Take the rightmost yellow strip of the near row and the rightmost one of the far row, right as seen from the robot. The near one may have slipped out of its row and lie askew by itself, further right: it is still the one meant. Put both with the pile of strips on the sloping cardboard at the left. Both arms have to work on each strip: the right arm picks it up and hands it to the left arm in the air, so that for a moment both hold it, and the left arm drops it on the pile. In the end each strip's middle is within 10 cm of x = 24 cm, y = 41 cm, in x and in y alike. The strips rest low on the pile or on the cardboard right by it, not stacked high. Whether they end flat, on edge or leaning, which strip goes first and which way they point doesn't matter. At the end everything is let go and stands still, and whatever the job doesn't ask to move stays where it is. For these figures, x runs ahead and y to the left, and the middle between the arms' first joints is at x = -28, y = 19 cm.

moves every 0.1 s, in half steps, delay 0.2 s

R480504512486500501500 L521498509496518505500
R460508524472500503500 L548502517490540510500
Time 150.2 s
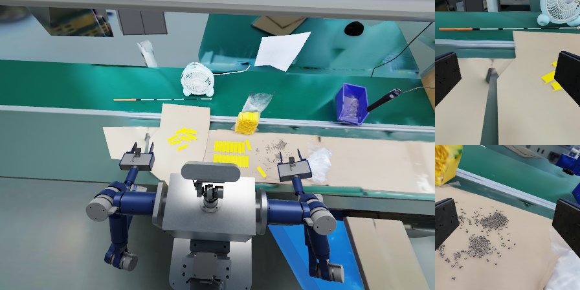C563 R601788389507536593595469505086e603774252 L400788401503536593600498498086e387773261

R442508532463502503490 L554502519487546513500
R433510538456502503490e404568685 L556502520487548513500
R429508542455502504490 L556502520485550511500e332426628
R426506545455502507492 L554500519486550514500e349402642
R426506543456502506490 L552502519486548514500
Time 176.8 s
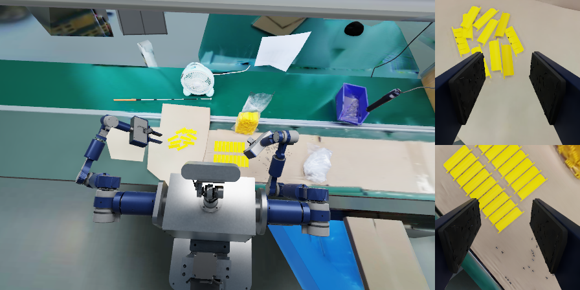C563 R543787391473593526569500572044e569773331 L420795412568573509512501401040e351755339

hold
hold
hold
hold
hold
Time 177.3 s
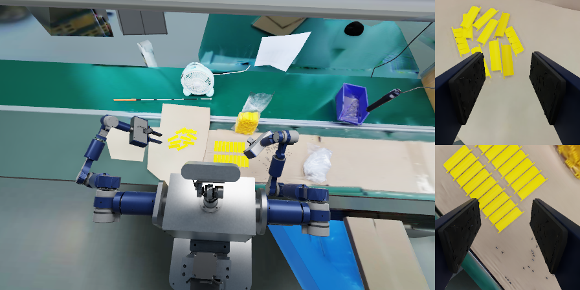C563 R543787391473593526569500572044e569773331 L420795412568573509512501401040e351755339

hold
hold
hold
hold
hold
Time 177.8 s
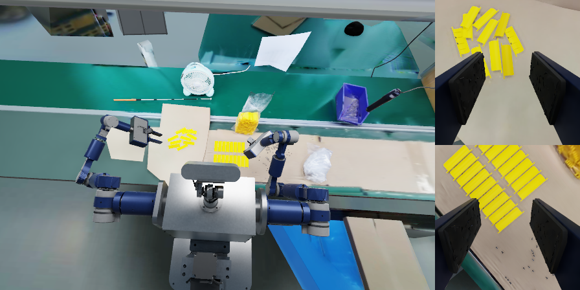C563 R543787391473593526569500572044e569773331 L420795412568573509512501401040e351755339

done
